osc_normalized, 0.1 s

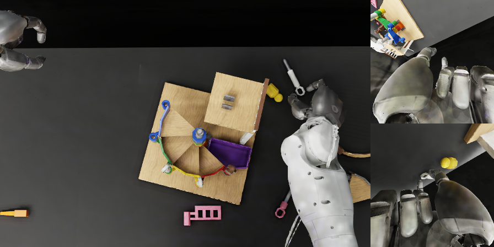R 553 -259 17, 45 21 -87, -42 91 0, 32, tips -50 -74 197, -46 -113 196, -26 -77 96, -8 -80 90, 10 -86 79. L 565 331 251, 3 -26 -96, 99 12 0, 28, tips -48 77 194, -46 113 194, -25 79 99, -6 81 93, 14 87 84. Camera 260 33 1030, 20 0 -98, 2 -100 0

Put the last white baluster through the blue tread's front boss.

[0.005, 0.000, -0.001, 0.000, 0.000, 0.000, 0.29, 0.000, 0.000, 0.000, 0.000, 0.000, 0.000, 0.000, 0.000, 0.000, 0.000, 0.000, 0.000, 0.000, 0.000, 0.000, 0.000, 0.000, 0.000, 0.000, 0.000, 0.000, 0.38, 0.000, 0.000, 0.000, 0.000, 0.000, 0.000, 0.000, 0.000, 0.000, 0.000, 0.000, 0.000, 0.000, 0.000, 0.000]
